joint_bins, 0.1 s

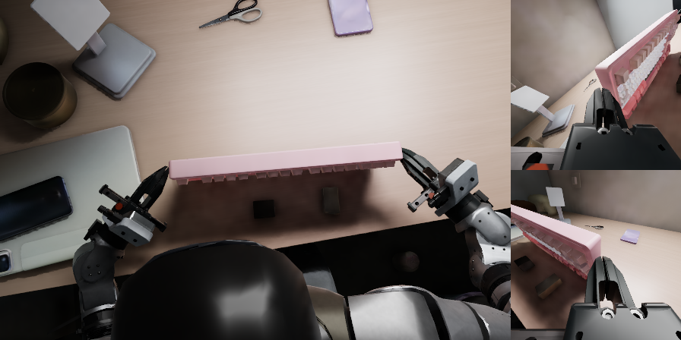R joints 17 -66 29 23 76 -54 45, 209 -284 112, 86 48 -17, 50 -87 3, 0. L joints 7 15 9 5 4 -46 -45, 241 97 119, 70 -71 3, -60 -61 -51, 0. Camera 86 -22 735, 22 -4 -98, -17 -99 0

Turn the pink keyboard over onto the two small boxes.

129 125 128 126 128 129 126 0 127 129 128 127 127 130 127 1
